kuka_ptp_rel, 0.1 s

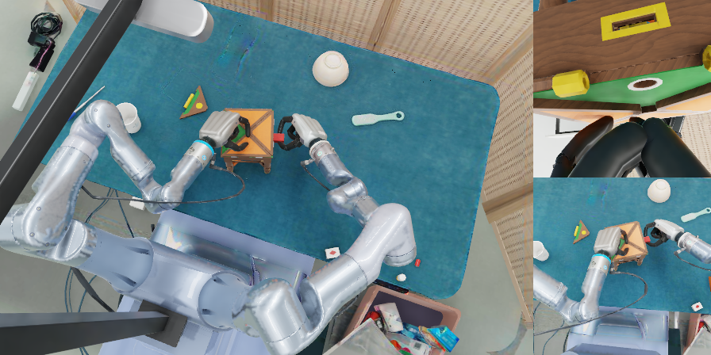R joints 51 -83 19 -71 -93 21 43, 451 -72 125, -31 83 -47, 94 34 -1, 21, tips -20 91 114, -41 109 144, -39 76 93, -50 75 74, -64 75 60. L joints -75 -103 -19 -109 6 98 33, 400 1 168, 17 -75 -64, 99 13 10, 14, tips 9 96 116, 33 107 145, 30 72 85, 43 78 70, 57 75 56. Camera 7 -193 1224, 28 10 -95, 34 -94 0

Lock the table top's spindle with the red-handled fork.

R: PTP_REL {A1 -0.04, A2 0.04, A3 0.09, A4 0.00, A5 0.05, A6 0.06, A7 -0.06}
R: GRIP(38.0)
L: GRIP(15.1)
